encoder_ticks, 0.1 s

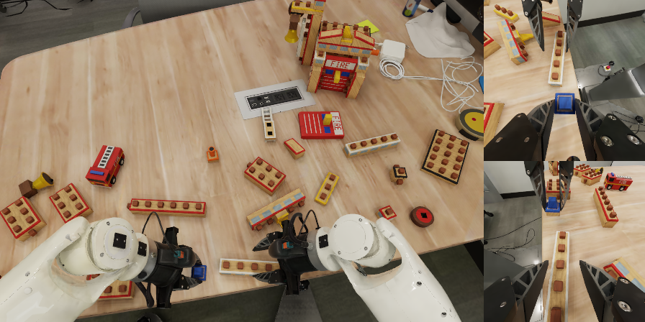R joints -103 -55 87 -116 -12 24 71, 305 -123 51, 18 66 -73, 97 -24 2, 49. L joints 47 -46 -27 -107 -3 36 -67, 316 19 68, -12 -49 -87, -97 24 0, 31. Camera 171 -46 744, 50 -12 -86, -24 -97 0
876,1420,3038,725,1917,2325,2855,49,2587,1526,1738,831,2014,2452,1288,31

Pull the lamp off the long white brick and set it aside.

1046,1473,2951,756,1871,2290,2930,49,2640,1606,1713,812,1994,2407,1323,0
